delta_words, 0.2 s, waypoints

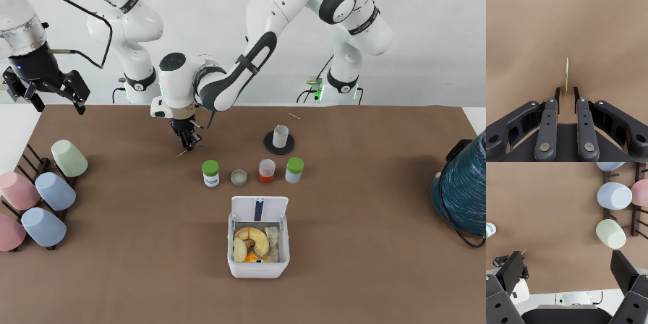R -383 518 512, 0 100 -1, -100 0 8, 88. L -168 871 708, 1 100 0, -73 0 68, 21. Camera 889, 2 81 59, 100 -2 0

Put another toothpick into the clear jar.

L right 1 down 9 tipaway 0 close 1
